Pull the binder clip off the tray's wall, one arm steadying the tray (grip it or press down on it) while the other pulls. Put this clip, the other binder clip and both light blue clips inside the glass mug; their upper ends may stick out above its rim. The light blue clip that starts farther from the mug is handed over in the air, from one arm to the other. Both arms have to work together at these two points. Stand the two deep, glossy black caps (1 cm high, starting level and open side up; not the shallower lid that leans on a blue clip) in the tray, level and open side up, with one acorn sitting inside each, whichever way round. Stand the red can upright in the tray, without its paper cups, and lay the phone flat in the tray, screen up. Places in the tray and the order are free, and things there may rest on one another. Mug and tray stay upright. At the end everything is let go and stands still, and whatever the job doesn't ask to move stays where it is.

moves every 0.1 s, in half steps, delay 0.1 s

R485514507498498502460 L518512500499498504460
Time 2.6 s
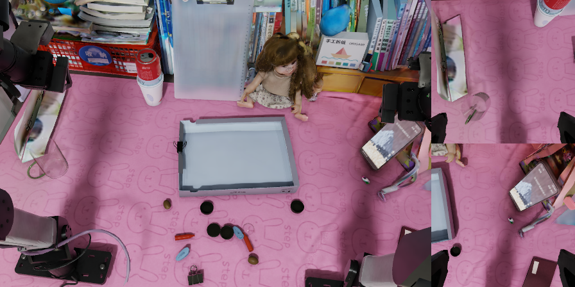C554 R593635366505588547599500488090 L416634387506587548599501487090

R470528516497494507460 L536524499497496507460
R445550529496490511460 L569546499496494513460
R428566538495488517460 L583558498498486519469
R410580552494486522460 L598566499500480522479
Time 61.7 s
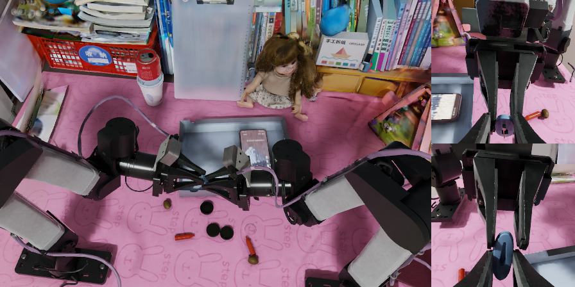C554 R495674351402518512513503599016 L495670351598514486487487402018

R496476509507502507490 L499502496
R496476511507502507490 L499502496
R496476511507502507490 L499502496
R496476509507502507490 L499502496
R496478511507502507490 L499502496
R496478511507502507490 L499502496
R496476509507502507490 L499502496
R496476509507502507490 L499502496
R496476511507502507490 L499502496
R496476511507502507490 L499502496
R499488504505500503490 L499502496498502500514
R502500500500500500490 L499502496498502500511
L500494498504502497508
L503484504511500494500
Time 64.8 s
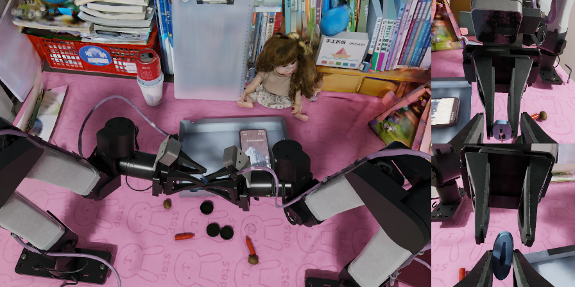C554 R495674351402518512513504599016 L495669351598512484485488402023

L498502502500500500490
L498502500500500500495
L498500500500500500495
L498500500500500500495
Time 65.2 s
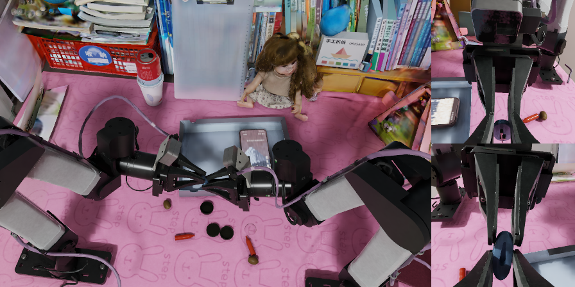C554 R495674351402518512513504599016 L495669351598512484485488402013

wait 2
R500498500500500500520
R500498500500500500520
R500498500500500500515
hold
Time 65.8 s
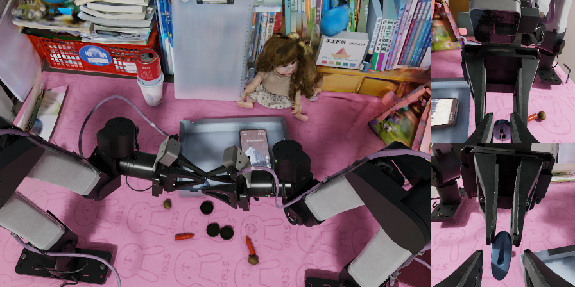C554 R495674351402518512513504599033 L495669350598512483484488402013

R522496498
R544492494
R554496485491502496500 L479498506
R550504476482502489500 L455496509
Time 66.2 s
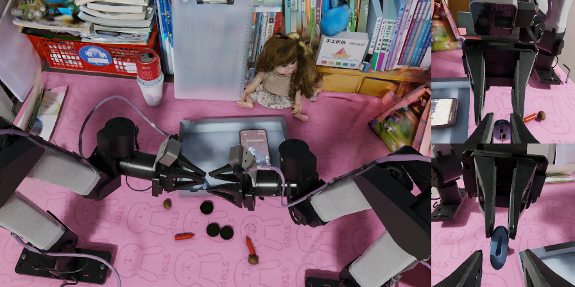C554 R499673351402518513514504599033 L495669350598512483484488402013

R536518466463504479500 L432494515501494504490
R529532462448508471500 L421494513502490508490
R528548456431514460500 L421502511499482516490
R530556457419520452500 L424514509495476525490
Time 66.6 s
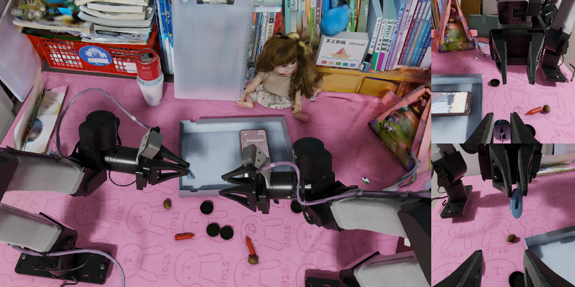C554 R505671347404525513517514598033 L485666355599512490492492401013

R532558453417528441500 L421524511492466532490
R538562444416532433500 L416524518491458536490
R547566436420536422500 L404524529490450543490
R554570432422540413500 L396526530487448549490
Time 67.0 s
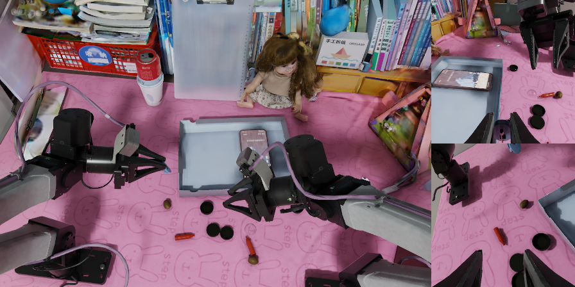C554 R507675340414550510532539586033 L473665358597523510511494401013

R562570431432544403500 L384528533483450558490
R568566432441544397500 L377532526480452565490
R573564437459544396500 L362532525474454574490
R577558444474542397500 L349534521469456581490
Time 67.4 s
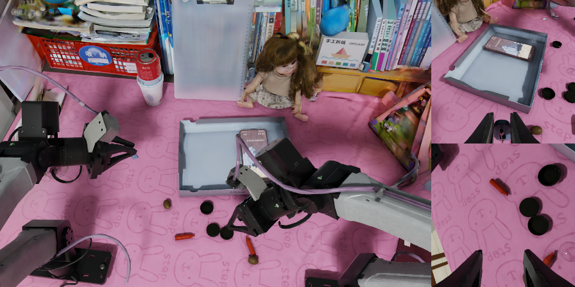C554 R511681329443582500561543567033 L455664367581546536542499409013

R573550455488538405500 L337532521460462589490
R567540469497534413500 L331530521453470593490
R557538481503530430500 L330526517444480588490
R548540487505524444500 L329522513439488585490
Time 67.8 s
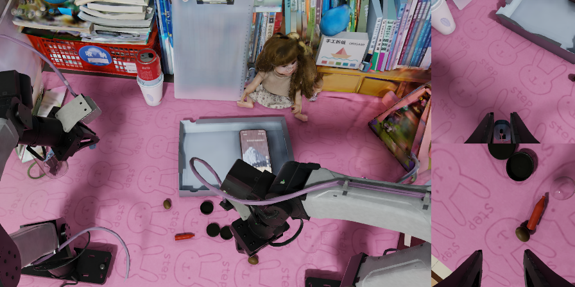C554 R518689320481598496581518555033 L431666376547578540560504420013

R538544495507518464500 L344518504437496573490
R527546501506512476500 L359510497439502565490
R521536504505508485500 L388512487443504554490
R517526503504504489500 L412514476448504545490
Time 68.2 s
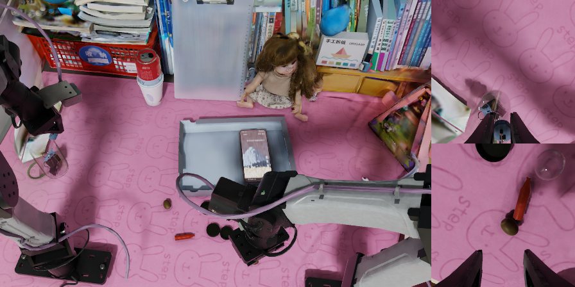C554 R522694319496600498587505549033 L409669384516597519563505422013

R511514504504502491500 L439522471463502530490
R511508504504502491500 L456528472475502519490
R513508502502502491500 L473520475484502511490
R513508502502500489500 L481514477487502507490
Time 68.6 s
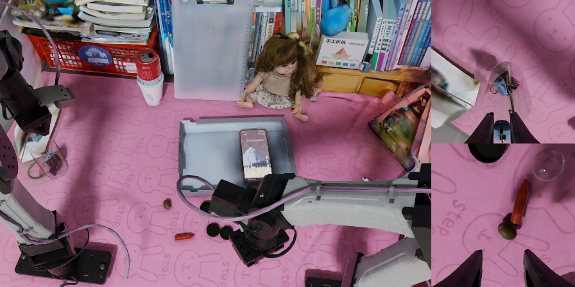C554 R522696319496600499588504548033 L400673384502600504562502421013

R513508502502500489500 L488508482489502504490
R513508502502500489500 L490506482491500504490
R513508502502500489500 L490506482491500504490
R513508502502500489500 L491506483490500502490
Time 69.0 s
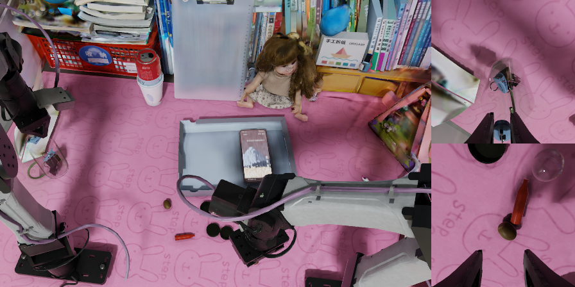C554 R522696319496600499588504548033 L399673384501600503561502421013

R512508500502500489500 L493504483490500502490
R512506500502500491500 L493504483490500502490
R510502500 L493504483490500502490
R510500500 L493504483490500502490
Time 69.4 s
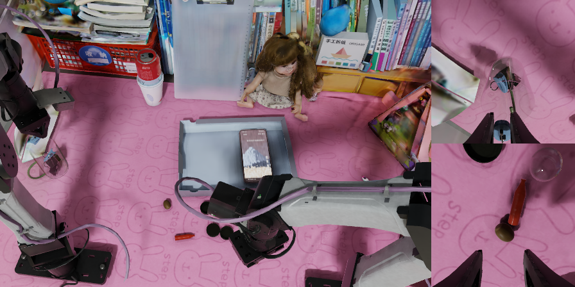C554 R522697319499600499588502548033 L399674384501600503561502421013

R508502498 L493504483490500502490
R508500498 L495502483492500502490
R508500498 L497500486494502501490
R510502498 L500500490
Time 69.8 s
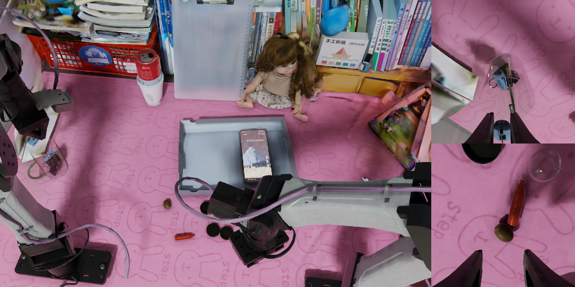C554 R522697319499600500588501548033 L398674383500600501561501421013

R508500498 L500500492
R508502498 L502500491
R508500498 L502500491
R508500498 L502500491
R508500498 L502500491
R508500498 L502500491
R508500498 L502500491
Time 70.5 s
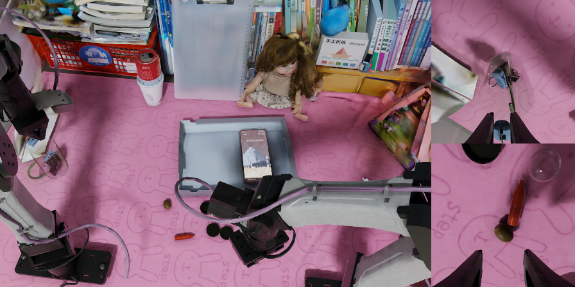C554 R522697319499600500588501548033 L398674382500600500561501421013

R508502498 L501498494
R506500499 L502498498
R504500499
hold
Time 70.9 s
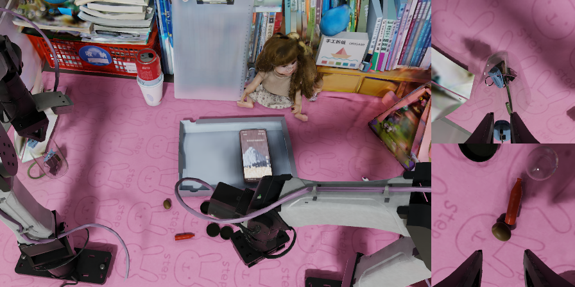C554 R523697319500600500588500548033 L398674381500600499561499421013

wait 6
R499516496 L500514500
R499530494500502500500 L498530500
R499544494 L498548500
R498550498 L495554507
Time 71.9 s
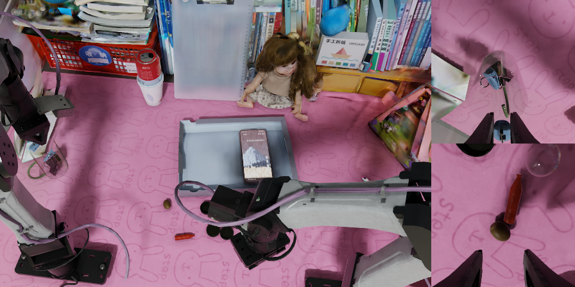C554 R524699318502600499588499548033 L399677380501600497561497421013

R492548502 L492550514507498503490
R489544504501502506500 L491546516509498502490
R487528505502502508500 L491534518509500502490
R487516507502500508500 L495532517506500501490
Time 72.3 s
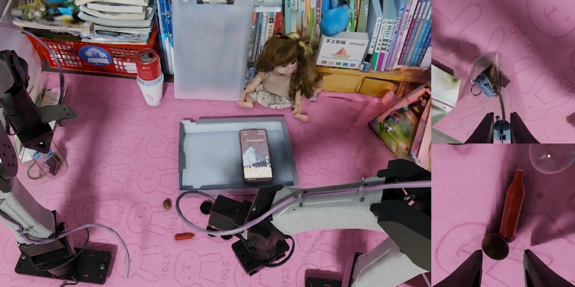C554 R525706318504600499588497547033 L399682378500600496561497421013

R489506504502500508500 L496532519504500499514
R493504503 L496532519504498497508
R496504501 L495530517504498497506
R498504500 L497516515
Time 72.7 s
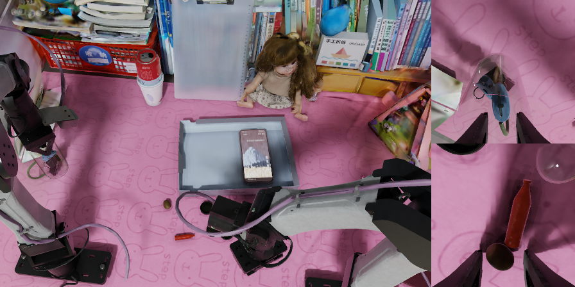C554 R523707318502600499588499547033 L398685379499600498561499421021

R498504500 L498486513
R498504500 L500464510
L512438520507496495500
L526418530513492491500
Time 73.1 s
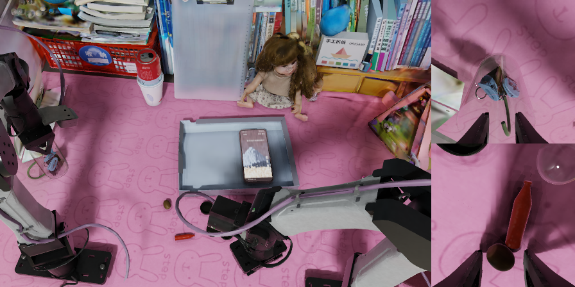C554 R523707318501600500588499547033 L398683380499600498561499421020

L563426551525482481540
L596438567535472471540
L627448585544464463540
L634446604551456460531
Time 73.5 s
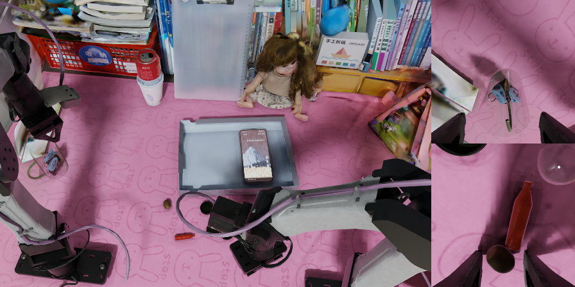C554 R523707318501600500588499547033 L406673386504600509566504425063

L635444618559452456522
L635442627560448454507
L633442629562448451500
L632436635564448451500
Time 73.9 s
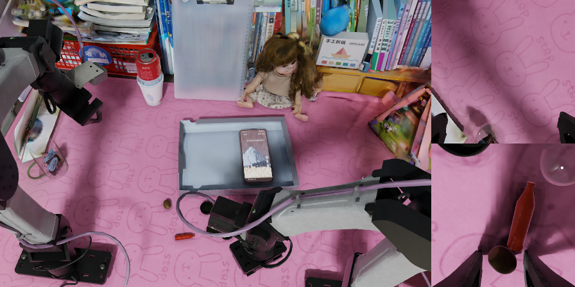C554 R523708318500600499588500547033 L426668399516593533579508440089

L621434631562450453500
L611430629561450456500
L583444622554456463500
L563466614545464469500
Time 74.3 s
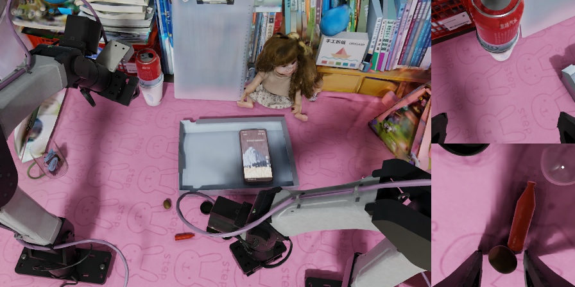C554 R523708318500600499588500547033 L447662413524579557590504457089

L539492598531472480500
L527502584524482485500
L515494564518488490500
L511480549519492492500
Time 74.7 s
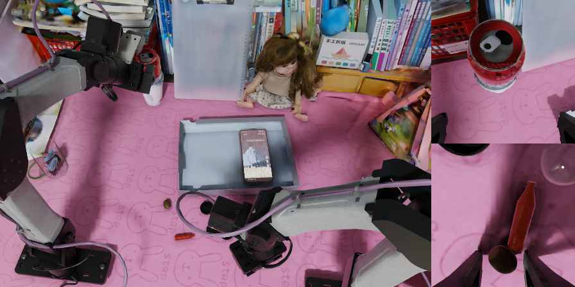C554 R523708318500600499588500547033 L453665424522572566595500468089

L509470537519494492500
L508468533517496495500
L510472531515498495500
L510472529515498495500
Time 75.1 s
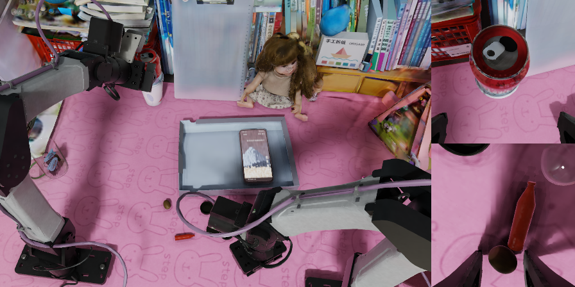C554 R523708318500600499588500547033 L453665426522571567595500470089

L510472529515498495500
L510472529515498495500
L510472529515498495500
L510472529515498495500
L509476527513498495500
L508480521509500496500
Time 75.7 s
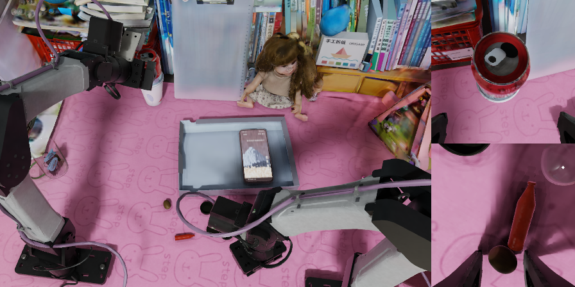C554 R523708318500600499588500547033 L453664427522569569595500470089

L507486513508500498500
L503492507
L503494506
L503496506
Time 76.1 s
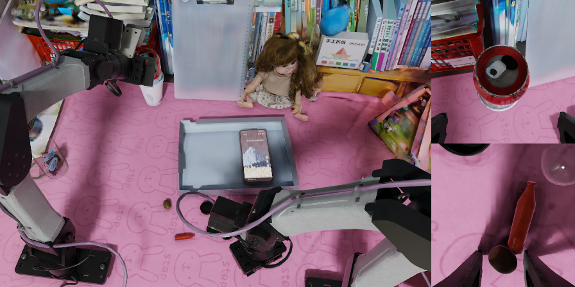C554 R523708318500600499588500547033 L453662429522566572596500471089

L503498504
L503498504
L503498504
L503498504
L503498504
L503498504
L503498504
L503498504
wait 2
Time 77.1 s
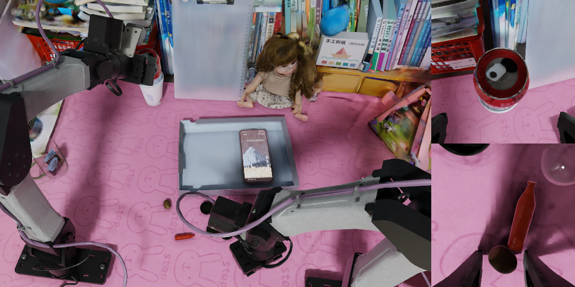C554 R523708318500600499588500547033 L454662429522566572596500470089

hold
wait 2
R500500500500500500475 L504510511
R500498500500500500475 L508520523
R500500500500500500487 L511534535
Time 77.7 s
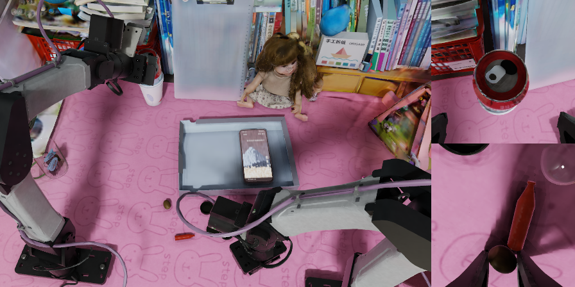C554 R523708318500600499588500547021 L454662430522565572596500470089

R500500500500500500490 L512538540
R498500500500500500490 L512536542
R500500500500500500490 L513530544
R498478500 L512524540
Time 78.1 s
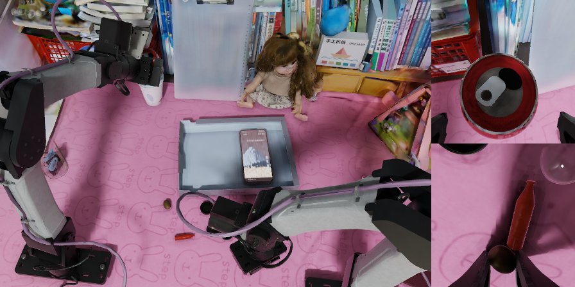C554 R523708318500600499588500547020 L456670436522567571596500470089

R498458500 L509522537
R504428509 L505512524
R504404520 L502504512
R537420552 L501498504
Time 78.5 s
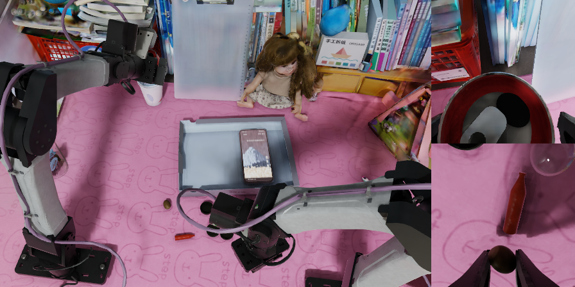C554 R524702318501600499588500547020 L458674441522566572596500470089

R570446576 L498496502
R596472594499498494490 L498498500500498500467
R596480597497490494490 L498498500500498500467
R587480601500484498490 L498500500500498500482
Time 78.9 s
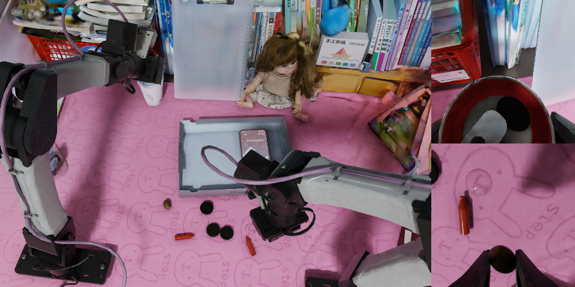C554 R535694331501600499592500540020 L458673441522566572596500471069

R580480607502480502490 L500500500500500498493
R567496593502480502490 L500500498500500498493
R554510579502480500490 L500500500500500498493
R528526552502480500490 L500482500
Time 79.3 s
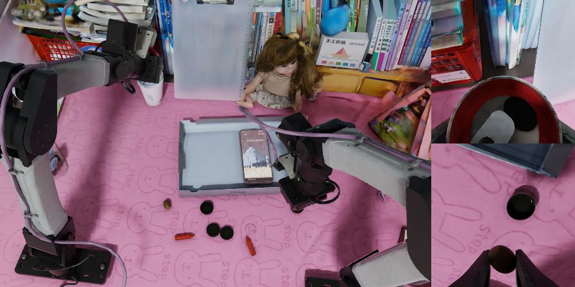C554 R550693346501600498592500539020 L457673442522565572596501471064

R506532540504484501490 L500462498
R494522530507488503490 L500444498
R494514522507492503490 L498436492
R494508513505496503490 L495424487
